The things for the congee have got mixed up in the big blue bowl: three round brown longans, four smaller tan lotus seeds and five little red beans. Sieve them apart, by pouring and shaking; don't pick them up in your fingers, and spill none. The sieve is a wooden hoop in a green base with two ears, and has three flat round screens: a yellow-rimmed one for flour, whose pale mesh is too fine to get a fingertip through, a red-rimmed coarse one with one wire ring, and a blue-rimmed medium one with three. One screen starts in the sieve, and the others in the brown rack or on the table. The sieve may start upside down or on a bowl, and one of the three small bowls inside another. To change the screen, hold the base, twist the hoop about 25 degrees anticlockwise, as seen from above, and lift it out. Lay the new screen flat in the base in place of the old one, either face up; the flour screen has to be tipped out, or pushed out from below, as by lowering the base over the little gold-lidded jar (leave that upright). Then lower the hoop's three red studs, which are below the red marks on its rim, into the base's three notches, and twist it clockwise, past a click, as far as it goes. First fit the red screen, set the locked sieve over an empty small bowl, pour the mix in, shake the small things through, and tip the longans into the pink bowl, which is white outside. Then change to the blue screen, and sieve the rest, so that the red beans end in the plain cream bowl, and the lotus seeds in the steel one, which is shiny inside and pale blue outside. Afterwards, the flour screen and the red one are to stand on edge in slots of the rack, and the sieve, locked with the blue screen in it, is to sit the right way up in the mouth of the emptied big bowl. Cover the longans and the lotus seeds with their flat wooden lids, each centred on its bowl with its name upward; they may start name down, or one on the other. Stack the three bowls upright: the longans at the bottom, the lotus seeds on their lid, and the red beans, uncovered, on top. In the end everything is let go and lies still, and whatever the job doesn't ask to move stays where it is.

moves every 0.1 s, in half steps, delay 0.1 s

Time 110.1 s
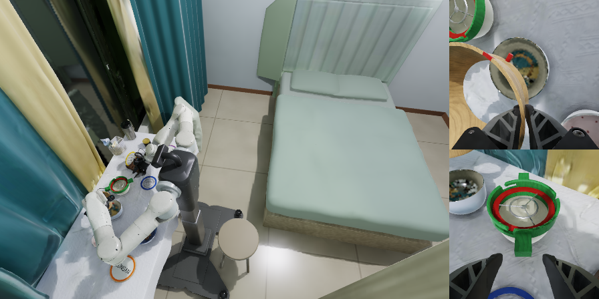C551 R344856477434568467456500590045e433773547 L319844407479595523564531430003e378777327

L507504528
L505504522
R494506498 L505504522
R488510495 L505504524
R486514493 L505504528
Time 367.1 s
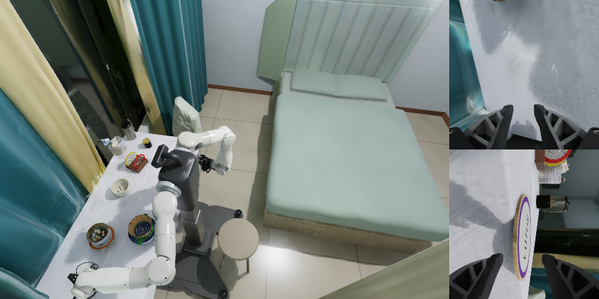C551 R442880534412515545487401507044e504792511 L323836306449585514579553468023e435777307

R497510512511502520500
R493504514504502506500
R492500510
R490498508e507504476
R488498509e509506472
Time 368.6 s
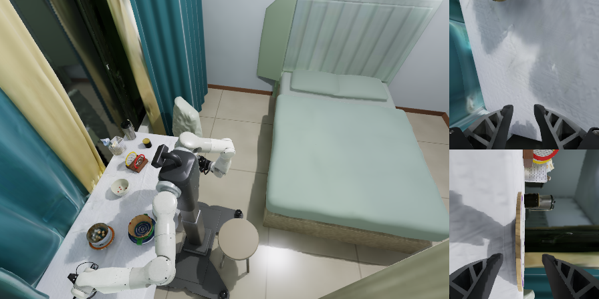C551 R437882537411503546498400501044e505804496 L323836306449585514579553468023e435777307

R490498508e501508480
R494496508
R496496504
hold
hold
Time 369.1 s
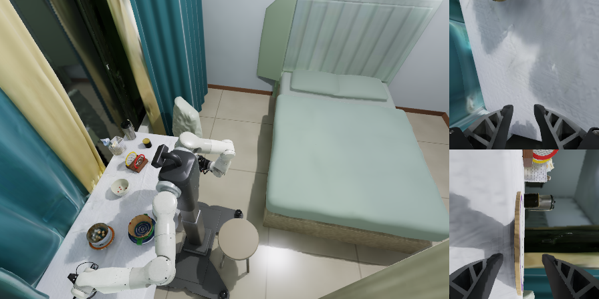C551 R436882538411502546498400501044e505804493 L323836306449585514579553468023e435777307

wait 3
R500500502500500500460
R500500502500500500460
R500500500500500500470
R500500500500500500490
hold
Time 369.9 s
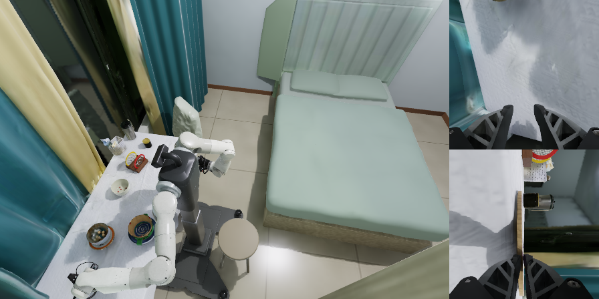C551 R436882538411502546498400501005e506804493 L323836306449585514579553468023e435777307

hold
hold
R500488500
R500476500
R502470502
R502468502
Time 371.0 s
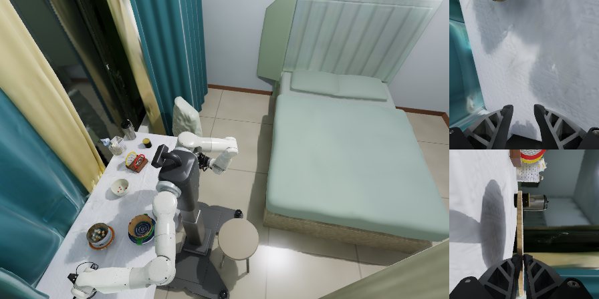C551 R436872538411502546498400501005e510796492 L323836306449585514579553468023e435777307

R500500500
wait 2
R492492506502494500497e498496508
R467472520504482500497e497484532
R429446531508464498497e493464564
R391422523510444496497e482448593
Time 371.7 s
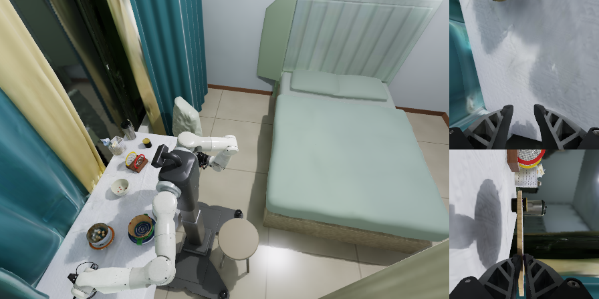C551 R431868540408502538497400500005e509793497 L323836306449585514579553468023e435777307

R360410494512428491497e467436610
R342412449511416487497e449430618
R343422397511408485497e429434619
R365436350511402483497e413440612
R398452318511402483497e404452598
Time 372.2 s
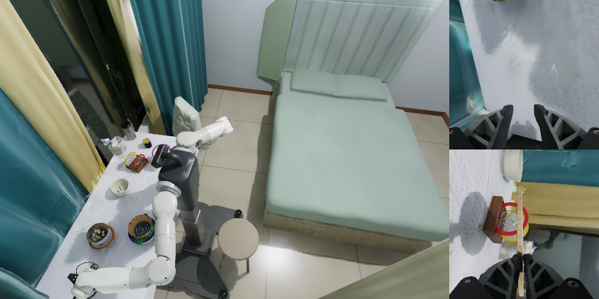C551 R396849527406513470491401486005e498779523 L323836306449585514579553468023e435777307

R437468311511410485497e402464581
R474478329509422488497e411476560
R498484364508440492497e430486541
R504490418504464496497e457494522
R502496466502486498497e480498509
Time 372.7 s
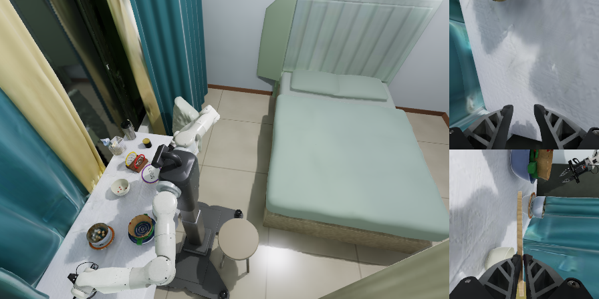C551 R385843488446527420494404472005e477771540 L323836306449585514579553468023e435777307

R500500492
hold
hold
hold
R494498498e492500502
R482498495e480502509
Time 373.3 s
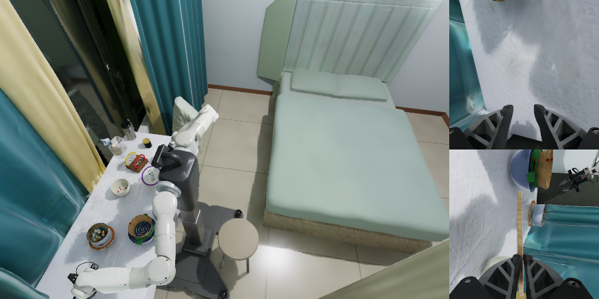C551 R385843485450528418494404471005e474771542 L323836306449585514579553468023e435777307

R466498492500498502497e465506516
R447498488500496504497e447510520
R427496481502498506497e431510523
R413494472502498506497e415510522
R404490460500496506497e403510518
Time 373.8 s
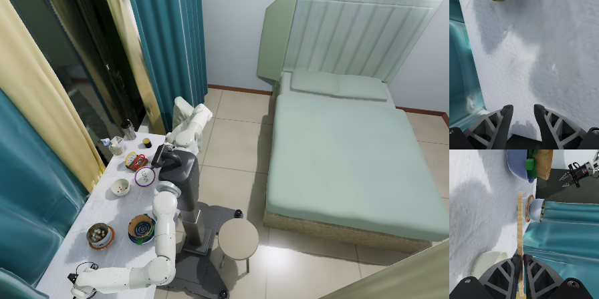C551 R372842482450527418497404471005e462772545 L323836306449585514579553468023e435777307

R396488449500496504497e390512513
R391486433500496504497e380510503
R386480419e372504494
R388478405e369502480
R395476389e368500468
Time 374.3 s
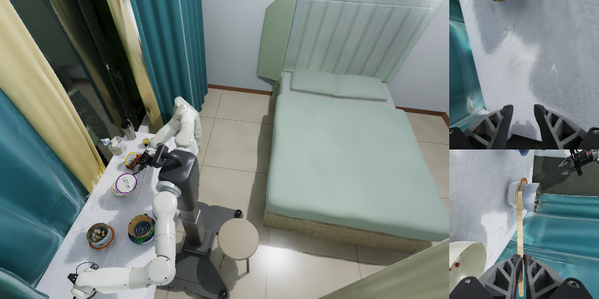C551 R345839465450525417500404471005e433775546 L323836306449585514579553468023e435777307

R402472376500496500497e370498454
R416470364500494498497e375496442
R427470359500496496497e383494431
R445472354500496494497e394492425
R463476354500496492497e406490418
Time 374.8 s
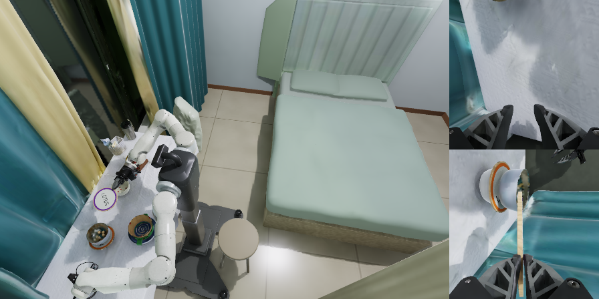C551 R323833432453527416497404471005e402774533 L323836306449585514579553468023e435777307

R478478359502496490497e418490418
R490482368502496490497e432488419
R501482380502496492497e444490424
R509490397504496492497e457490432
R510490417502496494497e467492443
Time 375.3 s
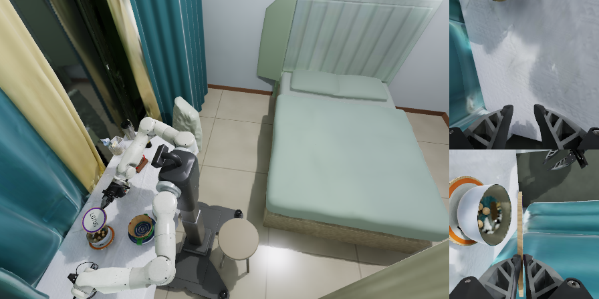C551 R320829399459532415488405470005e384772514 L323836306449585514579553468023e435777307

R509492442502498496497e478494459
R504496466e489496474
R499496486e496498490
R496498498
R496498502
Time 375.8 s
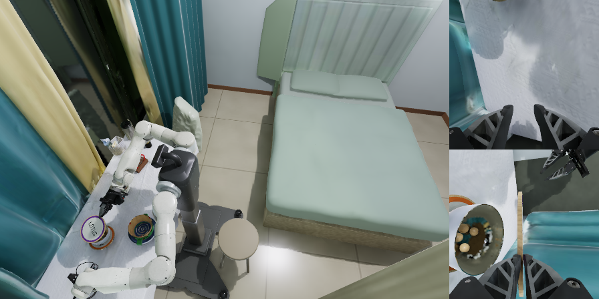C551 R322828388461534415486406469005e380771506 L323836306449585514579553468023e435777307

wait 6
R498510502494500502497
R498522502490500504497
R502536504490500502497
R504530502492500500497
R504526502494498500497
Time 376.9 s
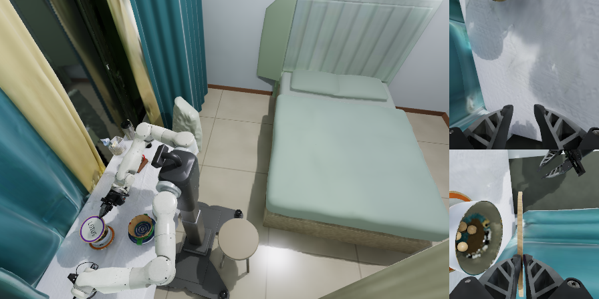C551 R321831389459527413489404475005e380776506 L323836306449585514579553468023e435777307

R504526500492498502497
R504528500492500502497
R506528500494500502497
R504522500494500502497
R502520500494500502497
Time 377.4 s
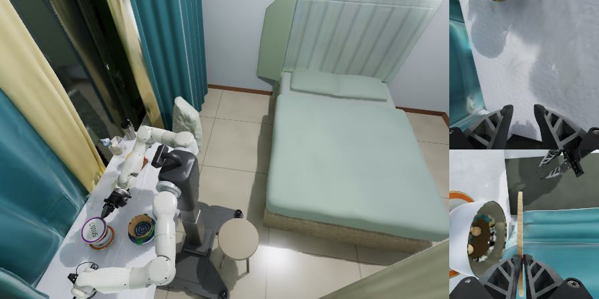C551 R321836389459520411492402481005e380782505 L323836306449585514579553468023e435777307

R504520498
R506520498496498500497
R506516498494498500497
R504518500
R504514498498500500497
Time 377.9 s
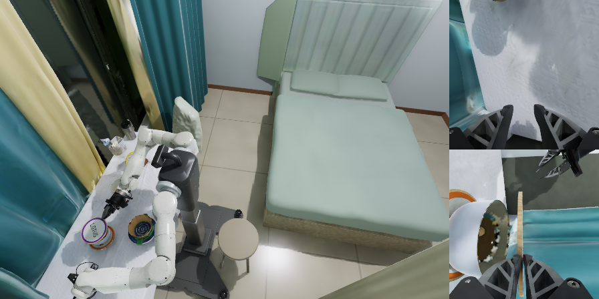C551 R321839389459515410494401486005e381786504 L323836306449585514579553468023e435777307

R504512498496500502497
R506512498
R504514498
R504510498498498500497
R504510498
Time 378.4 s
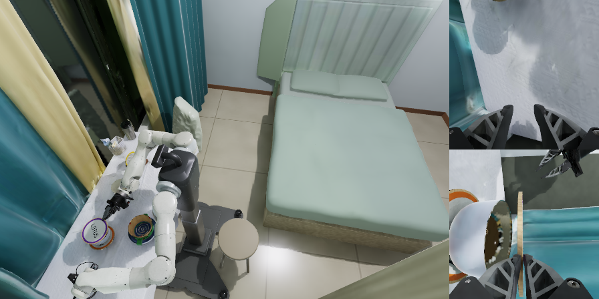C551 R321841389458513410495401488005e381788503 L323836306449585514579553468023e435777307

R504514498
R506512496
R506512498
R506512498
R504512498
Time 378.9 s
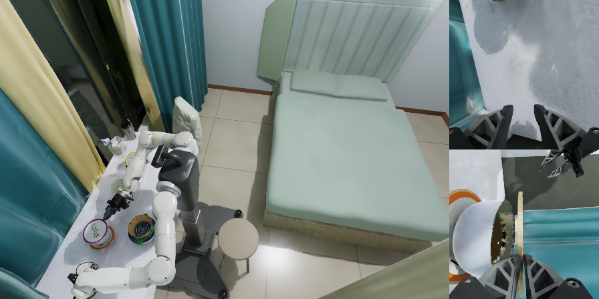C551 R321843390459512410495401489005e381789502 L323836306449585514579553468023e435777307

R506510496
R504508496
R504504496
R506504498
R506504498
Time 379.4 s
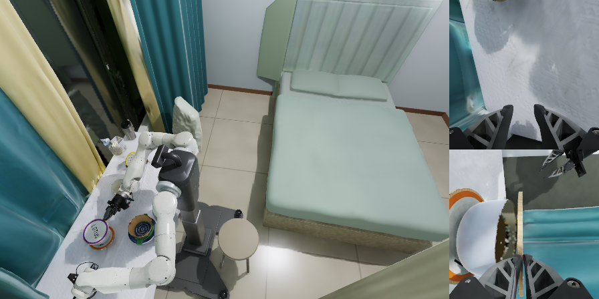C551 R321844389459512410495401489005e381790502 L323836306449585514579553468023e435777307

R506504498
R504502498
R504502498
R504504498
R504504498
R506502498
R506502498
R506504498
R504504498
R504504498
R504504500
R504506498
R504508498
R504510498
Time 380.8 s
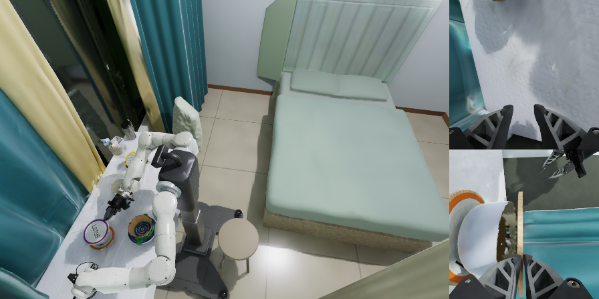C551 R321845389459512410495401489005e381790502 L323836306449585514579553468023e435777307

R504506498
R504504498
R504502498
R504502498
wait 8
R500500500500500500539
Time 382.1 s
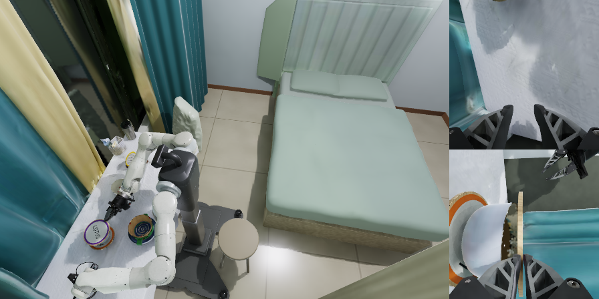C551 R322846389459513410495401489005e381791501 L323836306449585514579553468023e435777307

R500500500500500500539
R500500500500500500529
R500500500500500500509
hold
hold
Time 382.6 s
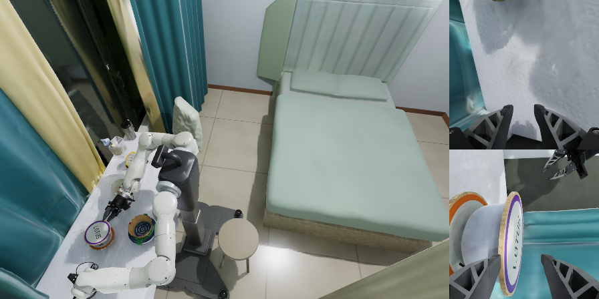C551 R322846389459512410495401489042e381791501 L323836306449585514579553468023e435777307

hold
R500508500
R500516500
R503512512
R507502520
R507496526
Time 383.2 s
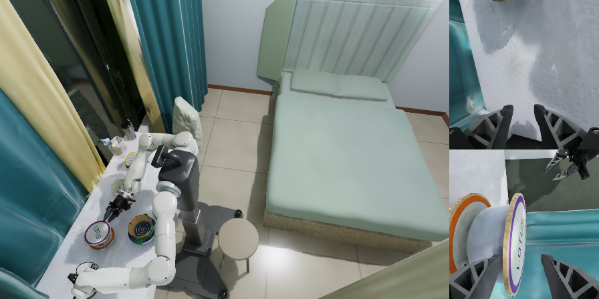C551 R323847390459512410495401489042e382792502 L323836306449585514579553468023e435777307

R507494524
R505496522
R505496520
R503496518
R501496514
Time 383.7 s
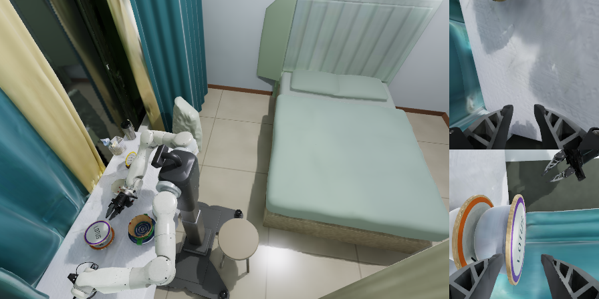C551 R325846394459512409495401489042e383790506 L323836306449585514579553468023e435777307

R501486512
R503476514
R501470514
R501470514
R498476510
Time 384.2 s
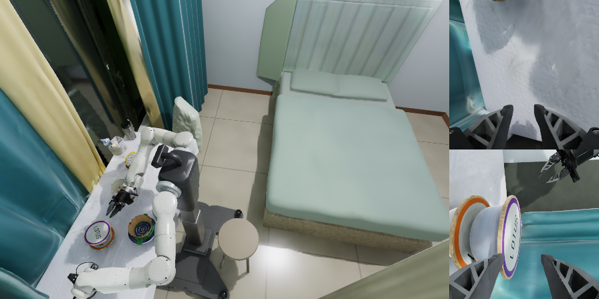C551 R327842397460513409495401489042e384787510 L323836306449585514579553468023e435777307

R496488506
R496494504
R496498504
R494498504
R494498502
R494498502
R496498502
R496498502
R496498502
R496498502
R496498502
R496498502
R496498502
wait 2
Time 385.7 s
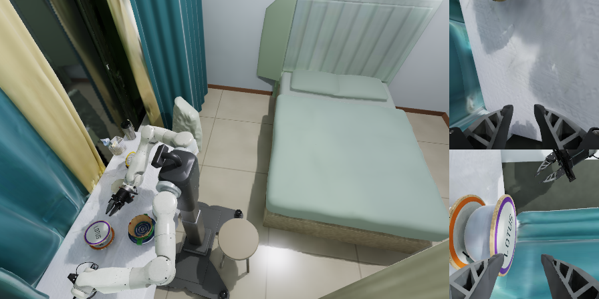C551 R326840398459512410495401489042e384785511 L323836306449585514579553468023e435777307

hold
hold
R496502504500502498500e502500502
R485506517502508496500e502496506
R468510536506516490500e505488512
R454516554509524484500e507480520
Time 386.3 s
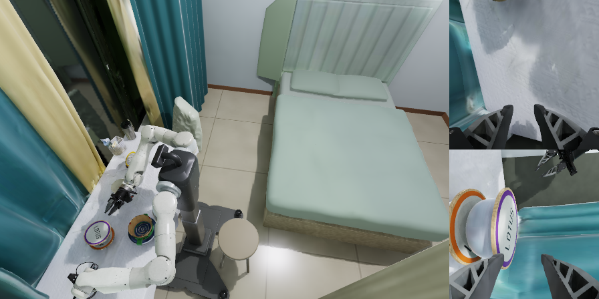C551 R324841400456514412492401488042e385785512 L323836306449585514579553468023e435777307

R447520572513530479500e509474524
R448526586513534473500e511470528
R451528600513536469500e515468529
R459530612512538463500e520466533
R471532617512542459500e522462533
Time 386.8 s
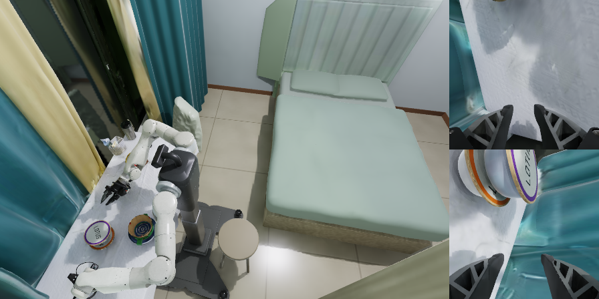C551 R310847422438536430464408485042e388778518 L323836306449585514579553468023e435777307

R489532617508542456500e524462533
R511530612504540452500e528464533
R527526605502538450500e530464533
R544522590498534450500e531466531
R557516573496532450500e531470529
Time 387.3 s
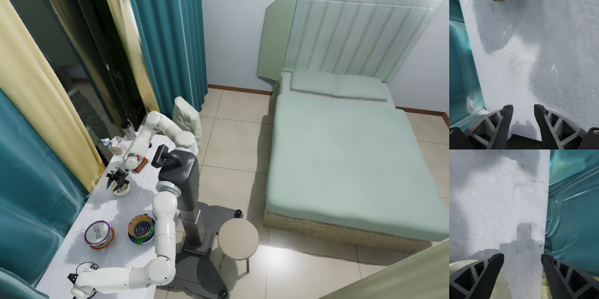C551 R311855451440567456425434502042e394769527 L323836306449585514579553468023e435777307

R567510557492530450500e531472527
R570500537488524455500e529476523
R567494527488520459500e529480521
R563490515488518464500e525484517
R552488506489514470500e521486513
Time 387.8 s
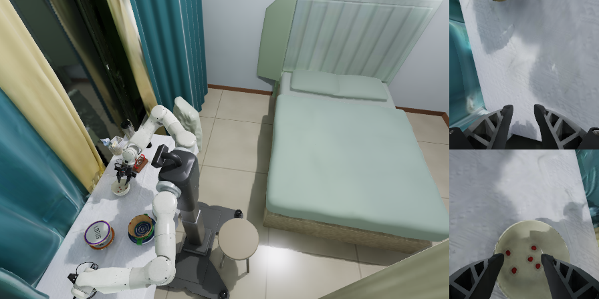C551 R328856462463584460408472526042e402763533 L323836306449585514579553468023e435777307

R540492502491508478500e514490509
R524496503495504488500e510494506
R512500501e504498502
R506502500
R504504500
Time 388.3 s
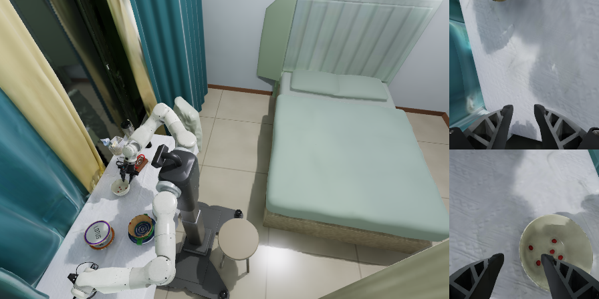C551 R335855463472586457407486533042e405761535 L323836306449585514579553468023e435777307

R504504500
R504502500
R502502500
R502502502
R502502502
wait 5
R498514498500500500488
R496524494500500500488
R498532492500500500493
R498530492
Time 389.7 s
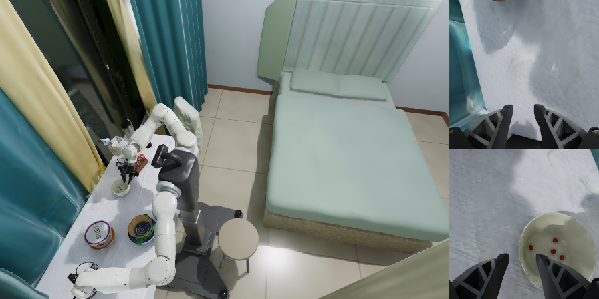C551 R334857462471586457407486533031e404762534 L323836306449585514579553468023e435777307

R498528492
R496524492
R498520492
R498518492
R498518492
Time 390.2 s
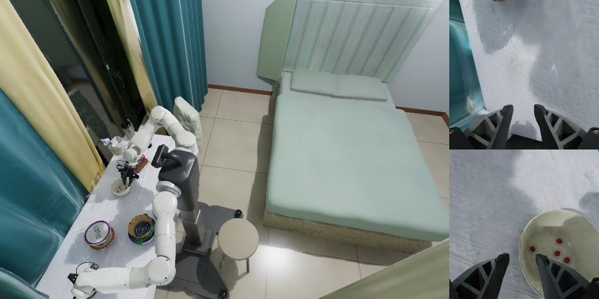C551 R333863461471586457407486533031e401765532 L323836306449585514579553468023e435777307

R498516492
R498514492
R498512492
R498512492
R498510492
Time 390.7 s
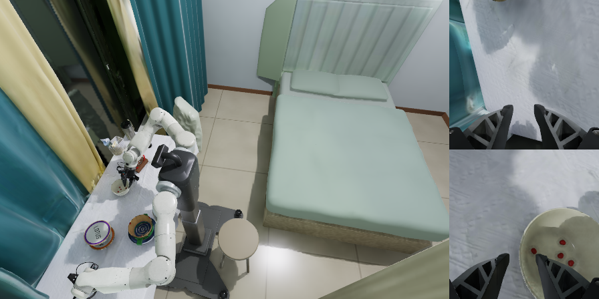C551 R332866460472586457407486533031e399767531 L323836306449585514579553468023e435777307

R498510492
R498508492
R498506492
R498506492
R498506492
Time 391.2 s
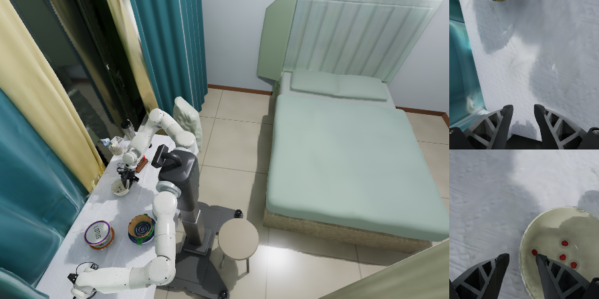C551 R332868460472586458407486533031e398768530 L323836306449585514579553468023e435777307

R498506492
R498506492
R498506492
R498506492
R498506490
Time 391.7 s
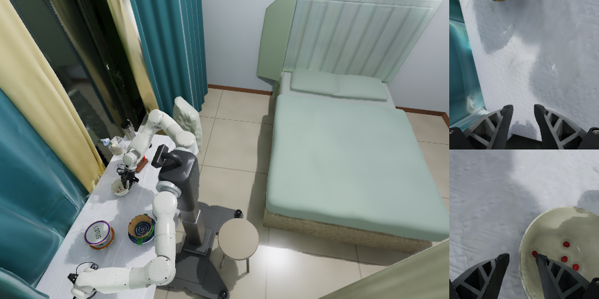C551 R331870459472586458407486533031e397769529 L323836306449585514579553468023e435777307

R498506490
R500504492
R500502494
R500500494
R500500494
R500500494
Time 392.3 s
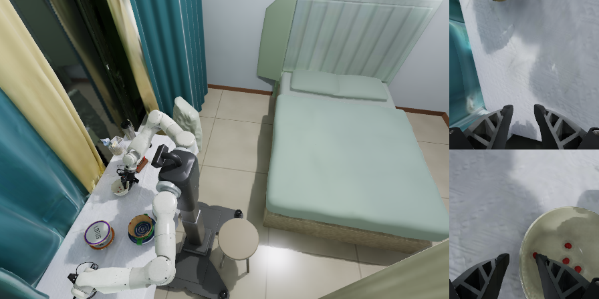C551 R331871459472586458407486533031e396769528 L323836306449585514579553468023e435777307

hold
hold
hold
hold
R500500500500500500470
R500500500500500500470
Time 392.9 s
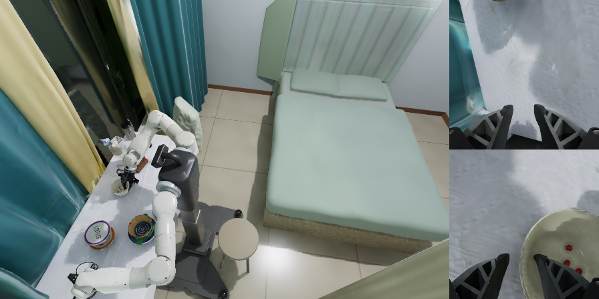C551 R331871458472586457407486533024e396769528 L323836306449585514579553468023e435777307

R500500500500500500483
hold
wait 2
R500488500
R500476498
R498466500
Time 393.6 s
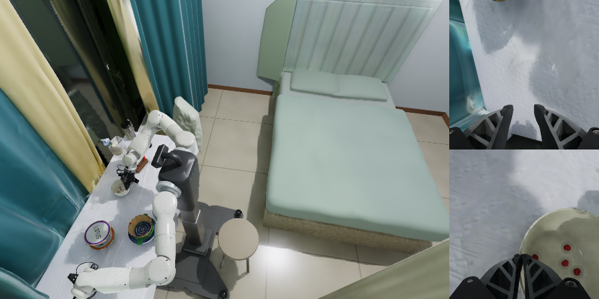C551 R331870458472586457407486533003e396769528 L323836306449585514579553468023e435777307

R496464500
R496466500
R496466498
R496466498
R496470500
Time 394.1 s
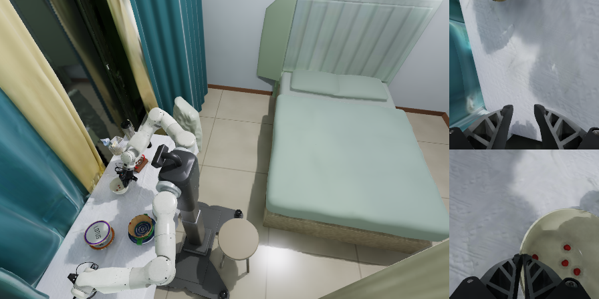C551 R331863457472586457407486533003e398765530 L323836306449585514579553468023e435777307

R496470500
R498468500
R496464498
R496466500
R496466500
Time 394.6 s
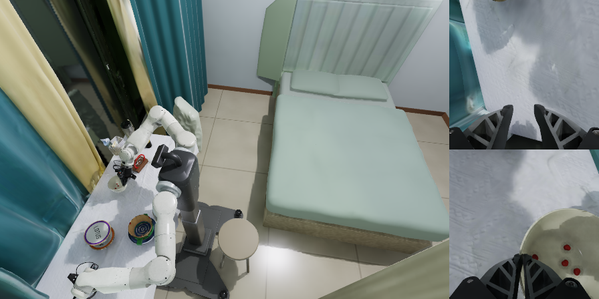C551 R331856457472586457407486533003e399762530 L323836306449585514579553468023e435777307

R498466500
R498464498
R496470498
R496482500
R498492502
